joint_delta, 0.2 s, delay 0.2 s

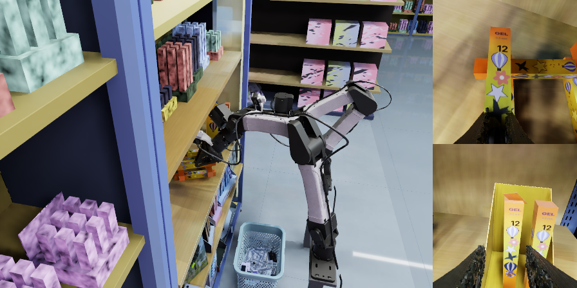R joints 3 60 25 35 -2 -4, 367 -210 124, 100 7 -2, 7 -100 7, 38. L joints -30 110 96 -45 -36 -43, 459 80 65, 66 29 -69, 40 -92 0, 13. Camera 147 1055 783, 21 -82 -53, -97 -24 0

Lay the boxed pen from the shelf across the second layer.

R501491502505506503499 L492499484525473487487
